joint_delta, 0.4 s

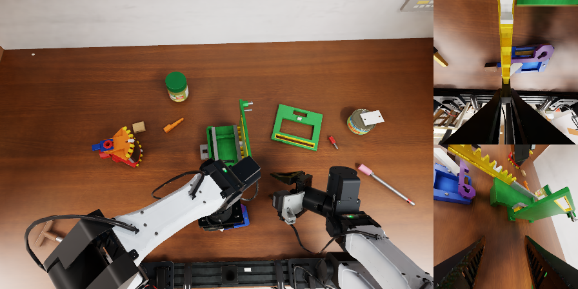R joints 0 65 9 7 -46 -87, 223 -127 58, 46 72 -52, 79 -5 62, 61. L joints -53 97 62 -64 13 -56, 123 25 71, -28 -3 -96, 9 -100 1, 13. Camera 67 31 785, 36 0 -93, -2 -100 -1

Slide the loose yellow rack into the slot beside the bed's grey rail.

R500500500500500500501 L527520520498496526497
